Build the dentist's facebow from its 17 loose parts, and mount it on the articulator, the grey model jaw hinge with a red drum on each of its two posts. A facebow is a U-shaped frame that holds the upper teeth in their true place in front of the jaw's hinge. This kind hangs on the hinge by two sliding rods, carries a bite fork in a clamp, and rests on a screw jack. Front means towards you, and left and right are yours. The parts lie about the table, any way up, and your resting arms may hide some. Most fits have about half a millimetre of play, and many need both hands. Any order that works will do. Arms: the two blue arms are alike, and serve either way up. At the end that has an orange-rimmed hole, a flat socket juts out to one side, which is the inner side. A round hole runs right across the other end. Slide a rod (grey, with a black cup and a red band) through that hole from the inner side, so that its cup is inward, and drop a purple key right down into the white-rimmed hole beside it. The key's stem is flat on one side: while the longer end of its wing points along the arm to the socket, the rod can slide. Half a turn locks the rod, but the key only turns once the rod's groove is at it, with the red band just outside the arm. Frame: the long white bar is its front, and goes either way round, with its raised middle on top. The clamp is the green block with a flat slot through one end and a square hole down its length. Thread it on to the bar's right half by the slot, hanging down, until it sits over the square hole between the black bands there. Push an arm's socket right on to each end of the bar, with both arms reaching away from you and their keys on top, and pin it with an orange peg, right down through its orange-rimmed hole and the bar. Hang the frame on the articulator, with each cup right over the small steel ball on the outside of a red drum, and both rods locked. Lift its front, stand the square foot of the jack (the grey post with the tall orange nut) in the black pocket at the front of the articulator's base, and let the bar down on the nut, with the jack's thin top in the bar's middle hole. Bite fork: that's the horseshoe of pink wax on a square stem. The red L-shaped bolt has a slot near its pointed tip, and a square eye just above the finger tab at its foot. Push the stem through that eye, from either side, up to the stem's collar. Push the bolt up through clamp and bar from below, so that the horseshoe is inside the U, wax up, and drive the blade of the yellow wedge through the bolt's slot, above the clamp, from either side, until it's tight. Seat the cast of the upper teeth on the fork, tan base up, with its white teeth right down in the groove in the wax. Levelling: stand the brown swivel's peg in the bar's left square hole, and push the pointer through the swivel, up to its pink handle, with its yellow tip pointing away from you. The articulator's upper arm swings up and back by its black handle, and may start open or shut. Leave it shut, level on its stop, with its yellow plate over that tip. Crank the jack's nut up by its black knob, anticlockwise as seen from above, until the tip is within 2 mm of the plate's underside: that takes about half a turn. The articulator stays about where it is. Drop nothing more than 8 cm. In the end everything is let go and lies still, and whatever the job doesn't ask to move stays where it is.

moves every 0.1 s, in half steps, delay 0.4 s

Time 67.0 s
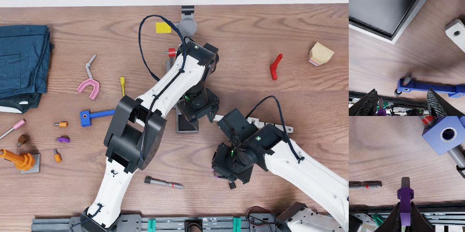C571 R527704276470595488580518443007 L523705314528587459584499555046

R511488530501542486500
R508490526504526491500
R508498514503512492500
R508506503503506492500
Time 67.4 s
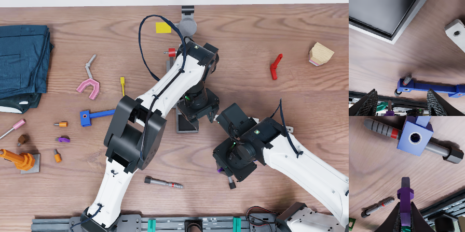C571 R529703280478597488556502417007 L523705314528587459584499555046

R508504503503504494500
R509504504503504494500
R509504504503502494500
R509504504503502494500
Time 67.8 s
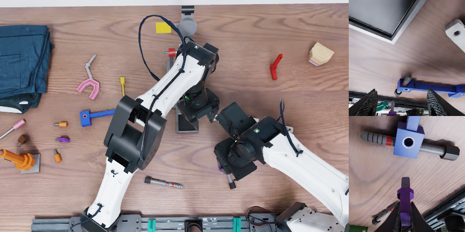C571 R529703281480597488549500413007 L523705314528587459584499555046

R509504504503502494500
R510504502501504494500
R509504504501502494500
R509504504503502494500
R508504503503502494500
R508504503503502494500
R508504503
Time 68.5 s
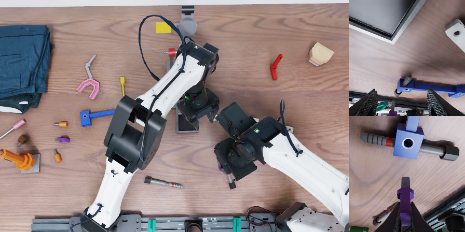C571 R529703281480597488548499412007 L523705314528587459584499555046

R508504501
R506502501
R506502501
R506502501
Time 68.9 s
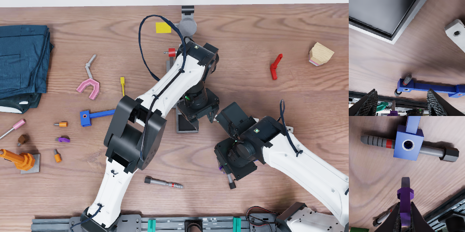C571 R530704281481598489548499412007 L523705314528587459584499555046

R506502501
R506502501
R506502503
R506502503
R504502501
R504502501
R504502501
R504502501
R504502501
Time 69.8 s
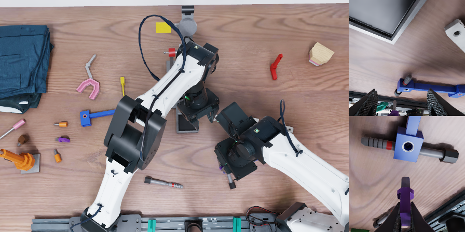C571 R530704282482598489548499412007 L523705314528587459584499555046

R504502501
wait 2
R511500506501502504500
R520498514502502511500
R528508515501500508500
R527512517501498508500
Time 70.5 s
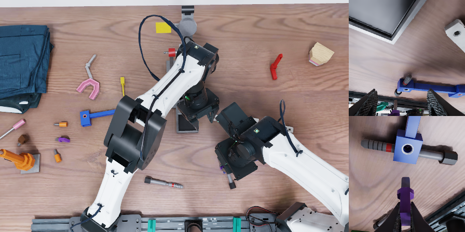C571 R530704282483598490547499412007 L523705314528587459584499555046

R514514511501496508500
R505512507501494508500
R497508504499496508500
R495506503499496506500
